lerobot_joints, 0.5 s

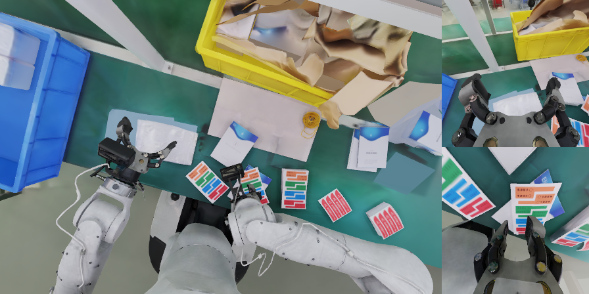R joints -31 -58 -7 -118 -36 57 81, 203 -67 33, 1 -1 -100, 56 -83 1, 36. L joints 128 -78 -93 -136 79 -3 -16, 349 237 207, 94 -16 -29, -17 -98 -1, 120. Camera 408 65 782, -10 -1 -100, 28 -96 -1
{"right_j1.pos": -30.7, "right_j2.pos": -57.8, "right_j3.pos": -6.6, "right_j4.pos": -117.6, "right_j5.pos": -35.7, "right_j6.pos": 57.2, "right_j7.pos": 81.4, "right_grip.pos": 30, "left_j1.pos": 128.1, "left_j2.pos": -77.8, "left_j3.pos": -92.7, "left_j4.pos": -136.5, "left_j5.pos": 79.1, "left_j6.pos": -3.4, "left_j7.pos": -15.8, "left_grip.pos": 100}

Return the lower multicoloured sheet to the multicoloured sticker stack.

{"right_j1.pos": -31.8, "right_j2.pos": -57.8, "right_j3.pos": -6.5, "right_j4.pos": -116.8, "right_j5.pos": -35.9, "right_j6.pos": 57.2, "right_j7.pos": 80.5, "right_grip.pos": 30, "left_j1.pos": 128.1, "left_j2.pos": -77.8, "left_j3.pos": -92.7, "left_j4.pos": -136.5, "left_j5.pos": 79.1, "left_j6.pos": -3.4, "left_j7.pos": -15.8, "left_grip.pos": 100}
